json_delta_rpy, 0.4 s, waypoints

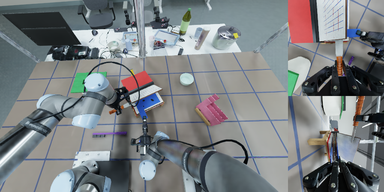R 331 -10 118, 100 2 0, 0 0 100, 3. L 378 149 206, 0 0 -100, -91 -41 0, 21. Camera 181 -34 810, 42 3 -91, -2 -100 -5

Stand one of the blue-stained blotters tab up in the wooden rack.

{"right": {"position": {"x": -25.4, "y": -11.9, "z": 21.1}, "rotation": {"roll": -2.3, "pitch": 5.6, "yaw": -0.1}, "grip": 0.00}, "left": {"position": {"x": 0.1, "y": 0.1, "z": 0.1}, "rotation": {"roll": -0.1, "pitch": 0.1, "yaw": 0.0}, "grip": 0.00}}
